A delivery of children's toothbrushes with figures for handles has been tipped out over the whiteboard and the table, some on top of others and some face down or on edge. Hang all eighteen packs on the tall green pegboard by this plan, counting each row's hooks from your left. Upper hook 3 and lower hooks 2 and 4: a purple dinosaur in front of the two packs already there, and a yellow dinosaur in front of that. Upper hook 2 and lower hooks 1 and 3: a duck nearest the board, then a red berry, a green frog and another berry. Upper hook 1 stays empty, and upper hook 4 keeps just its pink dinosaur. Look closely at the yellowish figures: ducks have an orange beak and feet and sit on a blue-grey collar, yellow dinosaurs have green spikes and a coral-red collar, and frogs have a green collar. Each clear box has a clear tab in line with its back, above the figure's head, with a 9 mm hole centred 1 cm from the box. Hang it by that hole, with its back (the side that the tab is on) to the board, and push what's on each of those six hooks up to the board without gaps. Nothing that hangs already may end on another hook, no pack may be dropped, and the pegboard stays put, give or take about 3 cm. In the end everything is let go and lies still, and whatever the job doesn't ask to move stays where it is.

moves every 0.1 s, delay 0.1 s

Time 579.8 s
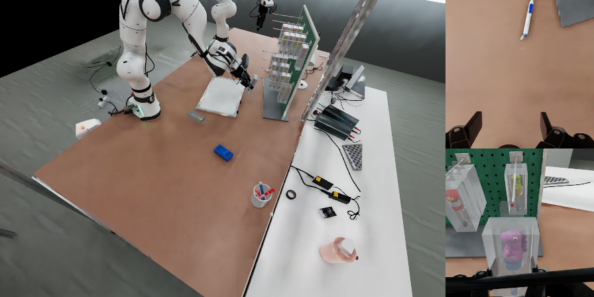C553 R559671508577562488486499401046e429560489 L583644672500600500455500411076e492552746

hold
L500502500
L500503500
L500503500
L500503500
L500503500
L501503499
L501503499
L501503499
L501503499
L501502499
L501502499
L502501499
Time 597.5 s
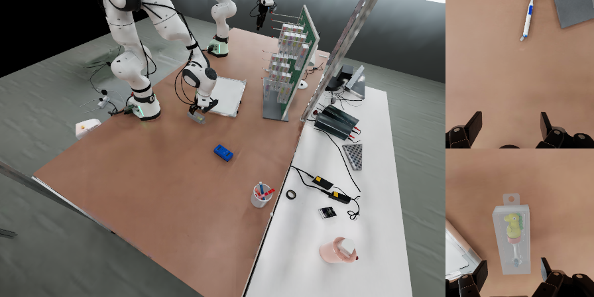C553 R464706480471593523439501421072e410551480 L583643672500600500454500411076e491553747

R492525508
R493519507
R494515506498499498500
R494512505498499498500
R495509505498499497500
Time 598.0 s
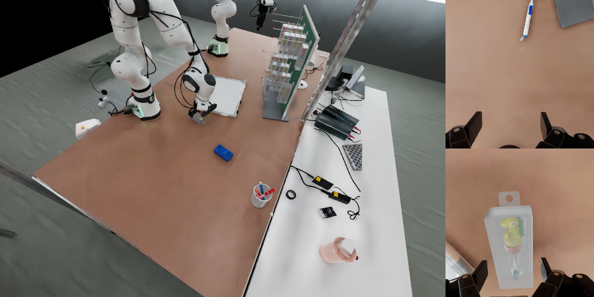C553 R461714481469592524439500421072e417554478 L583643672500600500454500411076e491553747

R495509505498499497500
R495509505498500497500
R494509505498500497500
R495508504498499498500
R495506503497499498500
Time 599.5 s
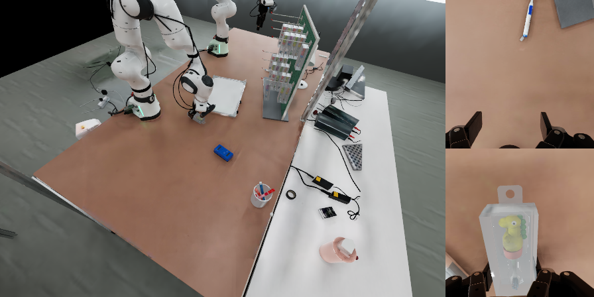C553 R460718483471593522440500420050e420556478 L583643672500600500454500411076e491553747

R500497499500501500460
R499497499500501500460
R499497499500501500460
R499497499
R499498499
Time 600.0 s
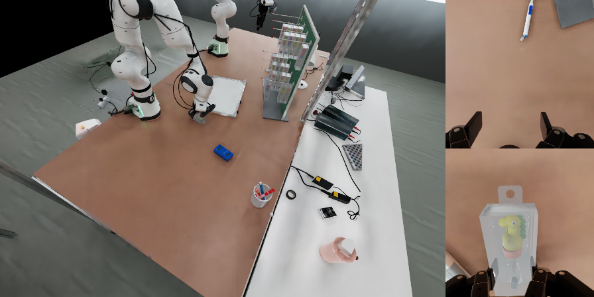C553 R460718483472593522439500420046e419555478 L583643672500600500454500411076e491553747

hold
hold
hold
hold
hold
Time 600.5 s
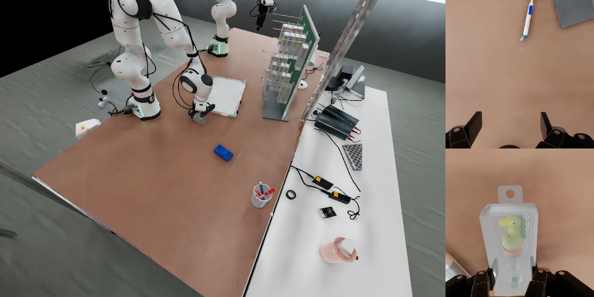C553 R460718483472594522439500421046e418555478 L583643672500600500454500411076e491553747

hold
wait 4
R501485501
R501470501
R513461503495501493490
R525457505490503486490
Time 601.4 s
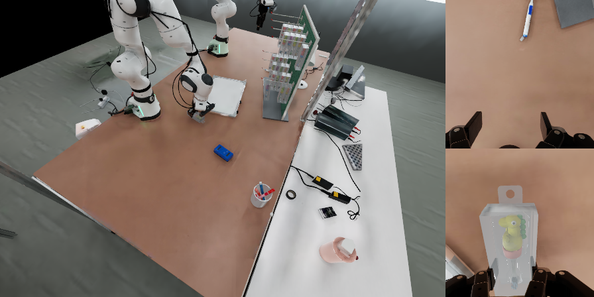C553 R460714483471593522439500421046e415554480 L583643672500600500454500411076e491553747

R533462510485502483490
R536470513482500482490
R529480511484498485490
R532485512484497486490
R536488511483496486490
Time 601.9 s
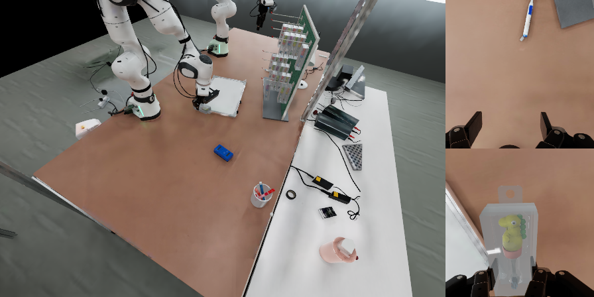C553 R472702486488599507438498422046e402549486 L583643672500600500454500411076e491553747

R535490510485496487490
R539489514486495487490
R544486517486493487490
R544486516488494487490
R549485519489492487490
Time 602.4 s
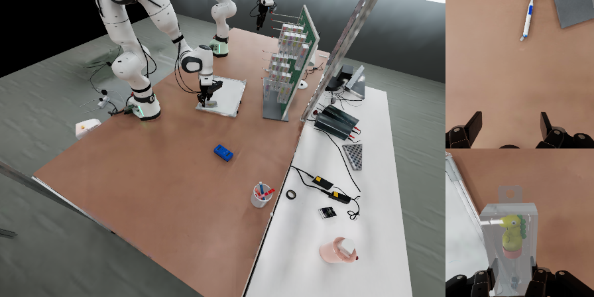C553 R482697489502599486441490420046e400548489 L583643672500600500454500411076e491553747

R551486521490491487490
R550489522491491488490
R551491525492490488490
R552493527493488488490
R551495526494488489490
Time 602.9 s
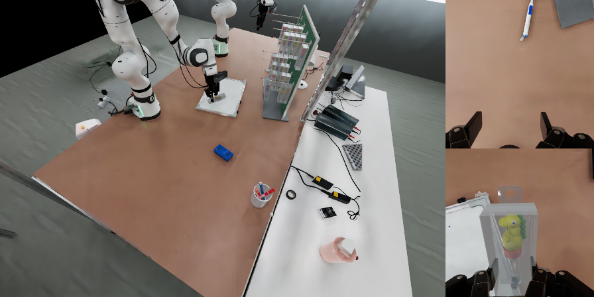C553 R497689492520594472447486416046e401549489 L583643672500600500454500411076e491553747

R552495527496488488490
R553495528497487487490
R550496528498487488490
R551496529501486487490
R552496530502485486490
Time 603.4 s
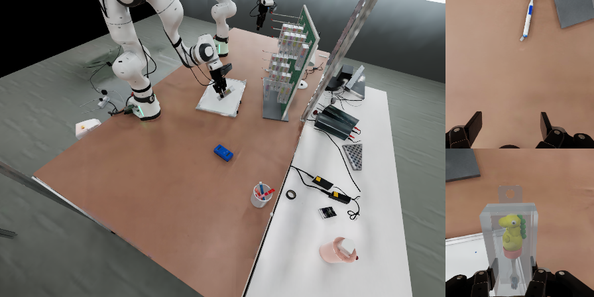C553 R513683496539586467457485411046e406550489 L583643672500600500454500411076e491553747

R547498528503486488490
R547499528504486487490
R549498529505485486490
R544500528505486488490
R545501528505487488490
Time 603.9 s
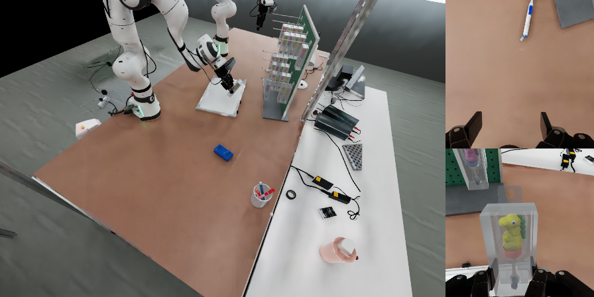C553 R528676501560575473468491406046e411551487 L583643672500600500454500411076e491553747

R547501528505487487490
R544502528505487488490
R543506525504489489490
R539509522502491491490
R536511521502493493490
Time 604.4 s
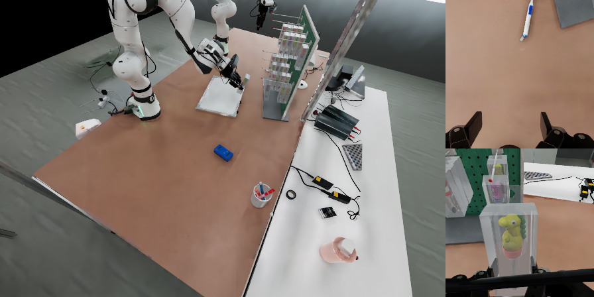C553 R543670504576562481478497402046e417554486 L583643672500600500454500411076e491553747

R532512520501494494490
R527513519501494495490
R523514518501494496490
R517515517502495498490
R515517516502496500490
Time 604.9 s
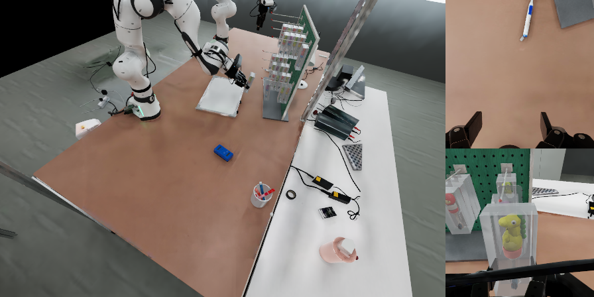C553 R552668505583554483482497402046e423557485 L583643672500600500454500411076e491553747

R513519515502496501490
R514520514502496501490
R514522513502496501490
R513522513502496502490
R511522513502496502490
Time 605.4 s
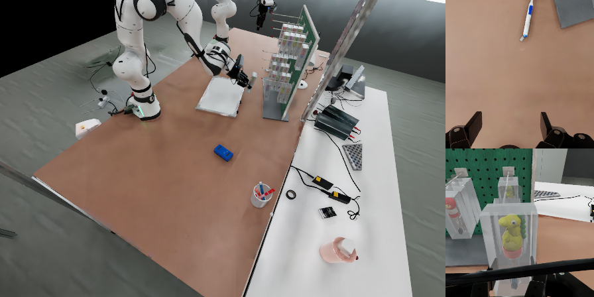C553 R555668505584552484482498402046e425558485 L583643672500600500454500411076e491553747

R508521513502497502490
R506520512501496502490
R505519512501496502490
R504518512501496502490
R504518512501496502490
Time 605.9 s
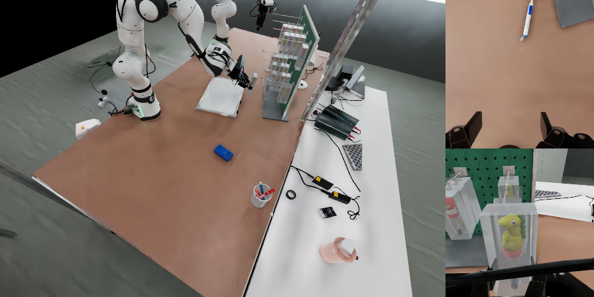C553 R557669505584553484483498402046e427559484 L583643672500600500454500411076e491553747

R504517512502497502490
R503514509502498502490
R502508505
R501502502
R499497500
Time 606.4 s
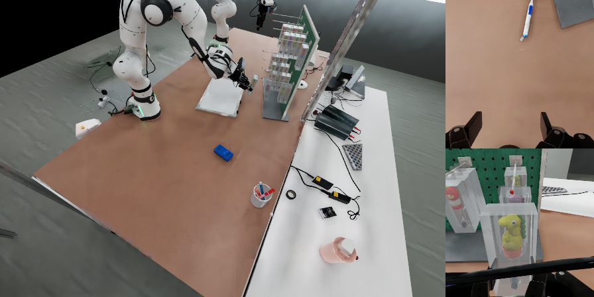C553 R558675508583554487485499401046e430561484 L583643672500600500454500411076e491553747

R498495499
R497495499
R496496499
R496496499
R496496499
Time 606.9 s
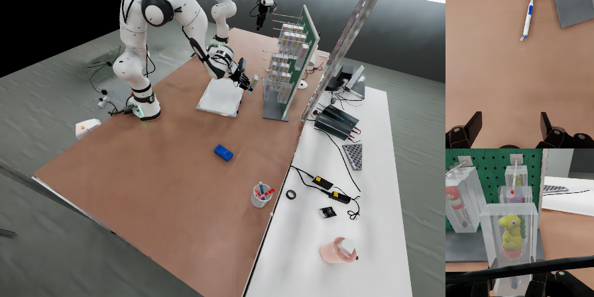C553 R559675509583555488486499401046e431562484 L583643672500600500454500411076e491553747

R497496499
R496497499
R496498498
R496500498
R496501498
R497501499
